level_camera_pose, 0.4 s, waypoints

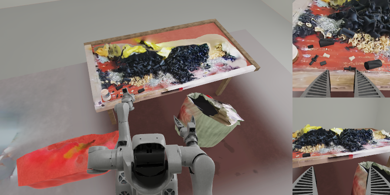R 273 1085 555, -3 36 93, 100 0 4, 119. L -143 1229 832, -8 72 69, 95 -15 27, 58. Camera 1320, 1 83 55, 100 -1 0
R568771389497536593600500504119 L464807458492572569595485527058

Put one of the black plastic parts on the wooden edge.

L471818476488591540595499530060
